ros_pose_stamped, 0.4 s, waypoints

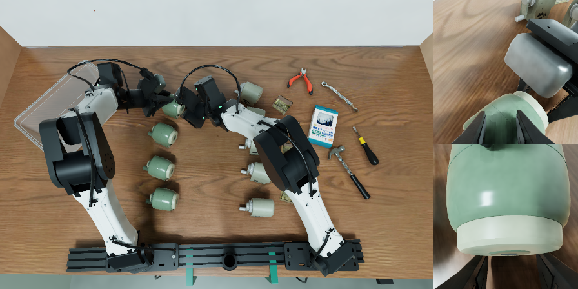R 469 150 18, 31 67 -67, 91 -42 -1, 37. L 488 199 90, 36 -78 -51, -90 -43 2, 24. Camera 57 31 795, 35 1 -94, 0 -100 -1
right_pose: {position: {x: 0.4691, y: 0.1504, z: 0.0180}, orientation: {x: -0.772, y: -0.490, z: -0.339, w: 0.220}}
right_gripper: {position: 0.0372}
left_pose: {position: {x: 0.4882, y: 0.1991, z: 0.0901}, orientation: {x: 0.739, y: -0.458, z: 0.413, w: 0.271}}
left_gripper: {position: 0.0242}

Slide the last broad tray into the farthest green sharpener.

right_pose: {position: {x: 0.4700, y: 0.1609, z: 0.0199}, orientation: {x: -0.768, y: -0.493, z: -0.340, w: 0.225}}
right_gripper: {position: 0.0363}
left_pose: {position: {x: 0.4819, y: 0.2058, z: 0.0617}, orientation: {x: 0.765, y: -0.451, z: 0.379, w: 0.260}}
left_gripper: {position: 0.0246}
